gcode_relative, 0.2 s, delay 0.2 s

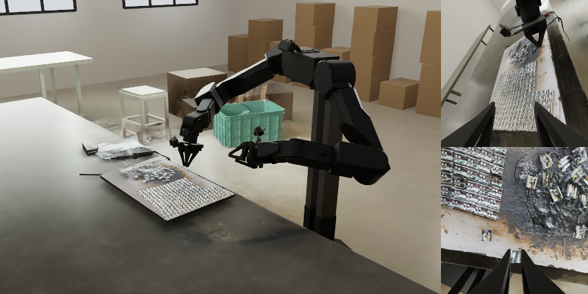R 504 -54 74, 23 14 -96, 49 -87 -1, 12. L 393 198 181, 65 -70 -28, -67 -37 -64, 46. Camera 991 1683 803, -32 -88 -34, -94 34 0

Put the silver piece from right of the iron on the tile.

T1 G91 G1 X-2.8 Y6.0 Z-3.6 A0.0 B0.0 C0.0 S8.7
T2 G91 G1 X0.0 Y0.0 Z0.0 A0.0 B0.0 C0.0 S45.8
